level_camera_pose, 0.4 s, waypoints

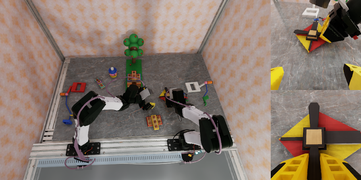R 240 920 484, -11 75 65, 99 1 16, 18. L 103 877 470, 85 44 30, 33 1 -95, 92. Camera 956, 0 85 52, 100 0 0
R560730371489575565599501516018 L526719368585544530533501405092

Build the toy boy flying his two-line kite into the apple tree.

R561736366490582557599500517000 L526719368585544530532501405093
